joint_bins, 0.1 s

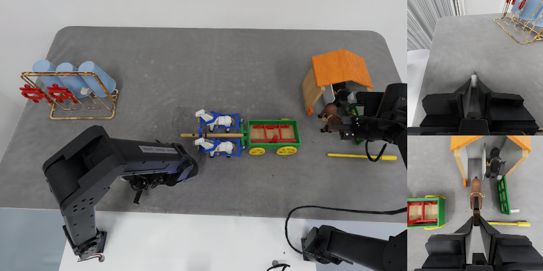R joints -20 80 59 -43 -9 -18, 313 -398 118, 42 -1 -91, -2 -100 0, 13. L joints -50 114 56 -69 -40 -142, 200 228 15, 19 77 -61, 97 -23 1, 11. Camera 3 -16 717, 43 3 -90, 3 -100 -2

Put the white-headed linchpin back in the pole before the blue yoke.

130 136 135 129 129 130 0 131 118 133 125 133 136 0
